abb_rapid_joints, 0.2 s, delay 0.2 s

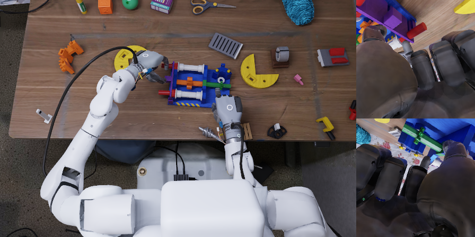R joints -82 -35 -37 -128 -82 -40 -1, 425 -103 86, 56 4 -83, -81 26 -53, 31, tips -58 -148 230, -56 -187 230, -25 -142 130, -7 -151 124, 12 -154 121. L joints 49 42 21 -117 39 6 -37, 520 92 119, -2 -26 -96, 99 -12 1, 34, tips -55 143 227, -55 187 227, -20 146 129, -1 148 123, 18 153 118. Camera -14 54 1279, 29 -1 -96, -2 -100 0
T_ROB_R: MoveAbsJ [-81.6,-35.2,-36.9,-128.0,-82.0,-39.5,-0.7], vmax, fine, tool0;
T_ROB_R: g_MoveTo 31.3;
T_ROB_R: Set_thumb [-57.9,-147.6,229.8];
T_ROB_R: Set_index [-55.8,-186.7,229.6];
T_ROB_R: Set_middle [-25.3,-141.9,130.5];
T_ROB_R: Set_ring [-7.0,-150.5,123.6];
T_ROB_R: Set_little [12.2,-154.5,120.9];
T_ROB_L: MoveAbsJ [49.4,41.6,20.6,-117.0,39.3,5.9,-36.8], vmax, fine, tool0;
T_ROB_L: g_MoveTo 34.2;
T_ROB_L: Set_thumb [-54.7,143.1,227.3];
T_ROB_L: Set_index [-54.9,186.7,227.5];
T_ROB_L: Set_middle [-20.4,145.6,129.1];
T_ROB_L: Set_ring [-1.0,148.5,123.3];
T_ROB_L: Set_little [18.1,153.2,118.4];

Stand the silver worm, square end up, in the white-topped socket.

T_ROB_R: MoveAbsJ [-89.1,-36.6,-35.0,-133.6,-75.1,-40.1,-4.2], vmax, fine, tool0;
T_ROB_R: g_MoveTo 33.6;
T_ROB_R: Set_thumb [-57.8,-148.0,229.7];
T_ROB_R: Set_index [-55.5,-185.8,229.4];
T_ROB_L: g_MoveTo 37.0;
T_ROB_L: Set_thumb [-54.4,143.7,227.2];
T_ROB_L: Set_index [-54.6,185.8,227.3];
